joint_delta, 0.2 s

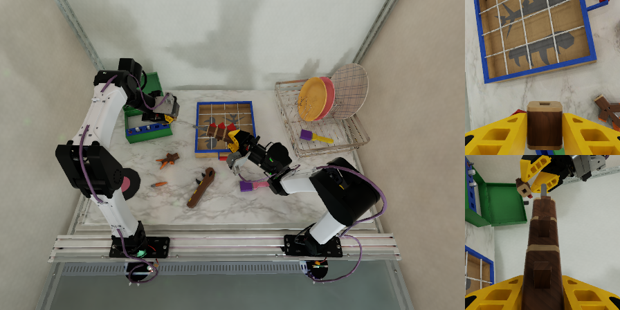R joints 37 96 31 73 -19 -76, 325 -13 223, 58 81 13, 8 -22 97, 22. L joints -1 110 111 -74 32 97, 412 203 236, 24 -55 -80, -92 13 -36, 25. Camera -116 -2 854, 51 -2 -86, -1 -100 2

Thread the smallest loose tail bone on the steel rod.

R524512513533589280478 L452476496425508571475
